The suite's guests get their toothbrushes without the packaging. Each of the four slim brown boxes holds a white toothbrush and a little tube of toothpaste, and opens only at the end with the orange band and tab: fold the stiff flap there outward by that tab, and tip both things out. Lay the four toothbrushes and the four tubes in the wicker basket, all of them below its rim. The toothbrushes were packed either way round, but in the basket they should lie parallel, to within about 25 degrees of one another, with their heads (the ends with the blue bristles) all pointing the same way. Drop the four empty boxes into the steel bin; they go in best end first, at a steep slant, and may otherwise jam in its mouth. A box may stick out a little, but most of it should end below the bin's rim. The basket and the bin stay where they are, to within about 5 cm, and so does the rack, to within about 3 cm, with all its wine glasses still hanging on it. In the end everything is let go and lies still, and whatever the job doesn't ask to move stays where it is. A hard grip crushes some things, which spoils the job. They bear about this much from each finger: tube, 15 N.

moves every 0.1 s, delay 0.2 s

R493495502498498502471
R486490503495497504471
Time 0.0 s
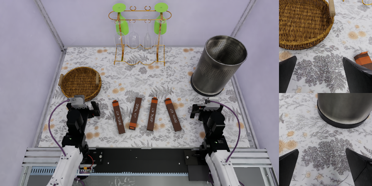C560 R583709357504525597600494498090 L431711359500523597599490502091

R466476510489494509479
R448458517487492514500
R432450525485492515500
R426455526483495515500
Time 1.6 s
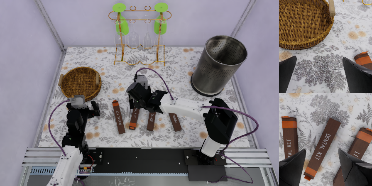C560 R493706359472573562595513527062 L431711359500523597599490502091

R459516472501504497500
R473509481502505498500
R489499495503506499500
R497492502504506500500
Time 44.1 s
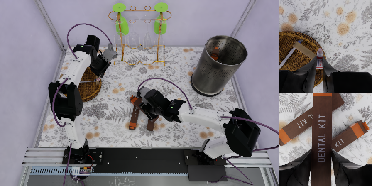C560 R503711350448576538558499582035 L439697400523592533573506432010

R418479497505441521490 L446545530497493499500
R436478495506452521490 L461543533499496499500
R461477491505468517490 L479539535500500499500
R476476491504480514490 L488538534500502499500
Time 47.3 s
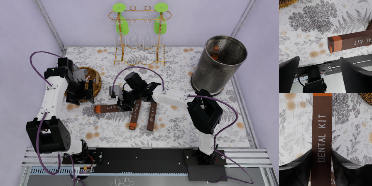C560 R472706351421561491489501599035 L433694351523596518597477499079

L504503490497498500500
L504503491497498500500
L503503491497498500500
L502500494
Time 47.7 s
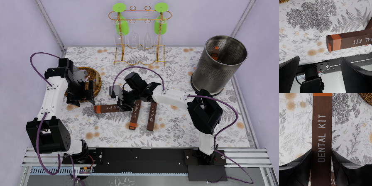C560 R472706351421561491489501599035 L433695350524596516597476501079

L500499497
hold
hold
hold
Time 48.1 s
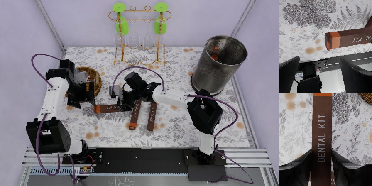C560 R472706351421561491489501599035 L434695348524596515597476503079

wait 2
L499514503496503501500
L500528506491506501500
L500535506487506500500
L500538507485505500500
L498526507491503500500
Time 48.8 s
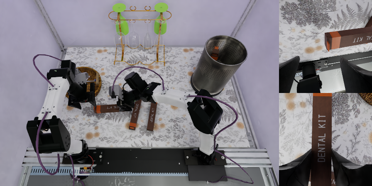C560 R472706351421561491489501599035 L435699348524597508597475503079

L498514506497503500500
L492506503500500501500
L487504501501497501500
L480505498500493501500
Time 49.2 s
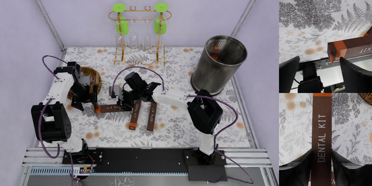C560 R472706351421561491489501599035 L435705349525597499597475504079

L473504497500490500500
L471504497500488500500
L472504496500489500500
L477511496496491499500
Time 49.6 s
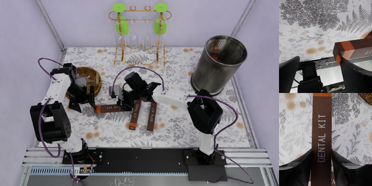C560 R472706351421561491489501599035 L430706348526597500596475514079

L480517497493493499500
L486526498488496497500
L491535498483499496500
L497537500482502495500
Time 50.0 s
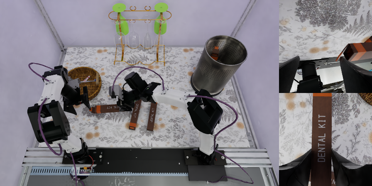C560 R472706351421561491489501599035 L425708347527596499594474524079

L501534502485504496500
L500521504492504498500
L498510506497504500500
L493496506504501501500
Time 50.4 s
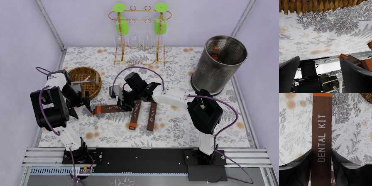C560 R472706351421561491489501599035 L425719345532592479592474530079

L488489505507498502500
R501500500504499497490 L484471504517496506500
R502502500508498493490 L480453503527494509500
R507505500519497480490 L472442498535506511488
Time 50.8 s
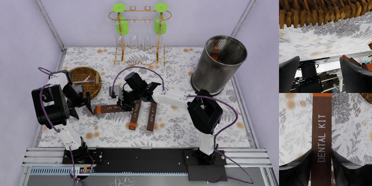C560 R472706351421561491489501599035 L424718346531593482592475529079

R512509498528495468490 L467441493538519512488
R511505495526495462490 L463465487528540510491
R513505495519496459490 L462487484519556508500
R518508501511500459490 L462502486513567507500
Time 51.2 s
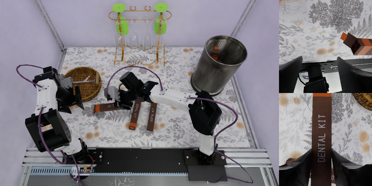C560 R469700351430572503484481597035 L416700344519596519597478513068

R523510502505502459490 L462505489514572506500
R527511499502502462490 L465504491516571505500
R527510493500501465490 L468503493517569504500
R529513489499500471490 L476502496515557502500
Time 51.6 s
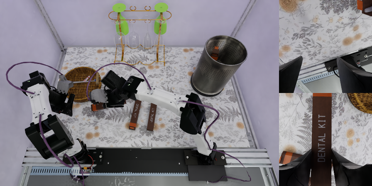C560 R465694354450586512479474594035 L404700339522596517589487457068

R529516489498500475490 L484502499512546501500
R528519491498500480490 L493501502509530499500
R523518494498499484490 L499500503506519498500
R518518495499499487490 L501500503504510496500
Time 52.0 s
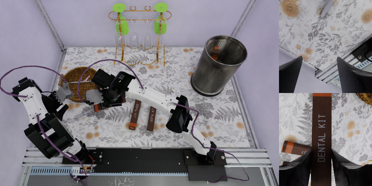C560 R467693352463592512476478595035 L396701337525595517561498421068

R514516495499499489490 L502500502502506496500
R511516497499499490490 L503500502501503496500
R509514497499499492490 L503500502501502496500
R509510498499499495490 L510500503501503496500
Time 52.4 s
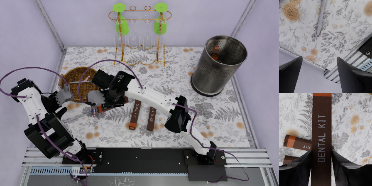C560 R470694352468594512475480595035 L396701338526595517555500416068

R510504498 L517500505501505497500
R520502500500500501490 L538501509500512498500
R528496503501500505490 L557503511500518499500
R543491504500500508490 L574504512500522499500
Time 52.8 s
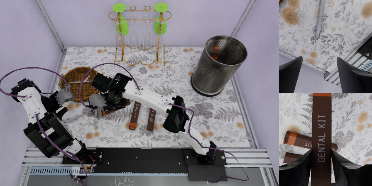C560 R473700351476596511473482595035 L399701339530594516550498413068

R551489507500500511490 L576504511501521500500
R551489511500500514490 L571504513502518500500
R549489512501499516490 L567506514501515500500
R546486511501498517490 L551505513501509500500
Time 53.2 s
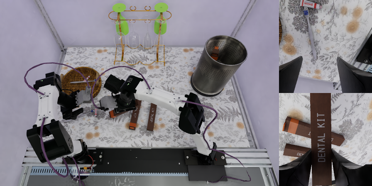C560 R491702351476597509474484595034 L423702343534594504520497402068

R546484510501498518490 L537504511502505500500
R536483508501497517490 L519504509
R526484506502497515490 L509503507501497500500
R509487502502496512490 L504503506501497500500
